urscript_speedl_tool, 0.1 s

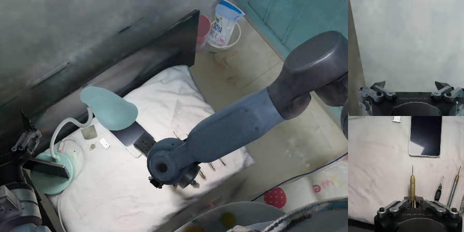R -28 1167 207, -7 100 7, 65 -1 76, 10. L -355 823 257, -40 29 87, 91 2 41, 104. Camera 1284, 0 95 31, 100 0 0

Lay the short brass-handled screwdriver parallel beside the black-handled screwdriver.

speedl(in_tool([-0.030, 0.056, 0.060, -0.09, 0.00, 0.67]), a=5) # right
rq_move(255) # right
speedl(in_tool([0.000, 0.000, 0.000, 0.00, 0.00, 0.00]), a=5) # left
rq_move(0) # left
